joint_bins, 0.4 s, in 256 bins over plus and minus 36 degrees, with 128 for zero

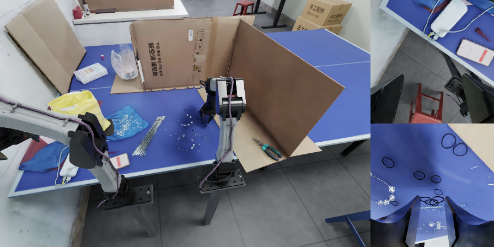R joints -6 112 80 -52 0 37, 354 -227 48, 10 -1 -100, -68 -73 -6, 36. L joints 79 89 116 -92 23 39, 97 476 330, 45 31 -84, 57 -82 1, 87. Camera -306 14 793, 66 -12 -75, -18 -98 0

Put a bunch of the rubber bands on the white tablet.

127 128 128 128 126 127 95 128 128 128 128 128 128 255
